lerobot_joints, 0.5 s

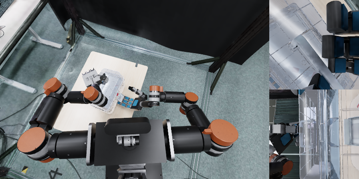R joints 155 -98 4 79 -129 62 -154, 373 30 144, 46 76 46, 31 -62 72, 140, tips -101 -35 149, -164 -201 126, -134 -218 126, -104 -235 124. L joints -160 -96 -19 102 11 -132 104, 434 213 224, -19 -14 -97, 51 83 -22, 0, tips -100 77 127, -87 96 122, -48 86 87, -23 101 76. Camera -9 -26 1222, 35 -1 -94, -4 -100 -1
{"right_j1.pos": 155.1, "right_j2.pos": -98.4, "right_j3.pos": 3.9, "right_j4.pos": 79.1, "right_j5.pos": -129.4, "right_j6.pos": 62.1, "right_j7.pos": -154.1, "right_grip.pos": 99, "right_thumb_x.pos": -101.2, "right_thumb_y.pos": -34.9, "right_thumb_z.pos": 149.2, "right_index_x.pos": -164.4, "right_index_y.pos": -201.1, "right_index_z.pos": 126.3, "right_middle_x.pos": -133.7, "right_middle_y.pos": -217.5, "right_middle_z.pos": 125.8, "right_ring_x.pos": -104.1, "right_ring_y.pos": -235.0, "right_ring_z.pos": 124.1, "left_j1.pos": -160.5, "left_j2.pos": -96.3, "left_j3.pos": -19.0, "left_j4.pos": 102.1, "left_j5.pos": 10.7, "left_j6.pos": -131.9, "left_j7.pos": 104.3, "left_grip.pos": 0, "left_thumb_x.pos": -99.8, "left_thumb_y.pos": 76.9, "left_thumb_z.pos": 127.5, "left_index_x.pos": -86.9, "left_index_y.pos": 95.5, "left_index_z.pos": 121.9, "left_middle_x.pos": -47.8, "left_middle_y.pos": 86.2, "left_middle_z.pos": 87.1, "left_ring_x.pos": -23.4, "left_ring_y.pos": 101.0, "left_ring_z.pos": 75.5}

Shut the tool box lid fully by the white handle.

{"right_j1.pos": 155.1, "right_j2.pos": -98.4, "right_j3.pos": 3.9, "right_j4.pos": 79.1, "right_j5.pos": -129.4, "right_j6.pos": 62.1, "right_j7.pos": -154.1, "right_grip.pos": 100, "right_thumb_x.pos": -100.3, "right_thumb_y.pos": -35.0, "right_thumb_z.pos": 149.2, "right_index_x.pos": -164.1, "right_index_y.pos": -200.8, "right_index_z.pos": 126.6, "right_middle_x.pos": -133.6, "right_middle_y.pos": -217.4, "right_middle_z.pos": 125.9, "right_ring_x.pos": -103.5, "right_ring_y.pos": -234.2, "right_ring_z.pos": 124.7, "left_j1.pos": -157.0, "left_j2.pos": -103.0, "left_j3.pos": -14.7, "left_j4.pos": 97.7, "left_j5.pos": 21.4, "left_j6.pos": -133.2, "left_j7.pos": 109.3, "left_grip.pos": 0, "left_thumb_x.pos": -99.7, "left_thumb_y.pos": 76.6, "left_thumb_z.pos": 127.7, "left_index_x.pos": -86.6, "left_index_y.pos": 95.1, "left_index_z.pos": 121.5, "left_middle_x.pos": -47.6, "left_middle_y.pos": 85.9, "left_middle_z.pos": 86.4, "left_ring_x.pos": -23.4, "left_ring_y.pos": 100.9, "left_ring_z.pos": 75.2}
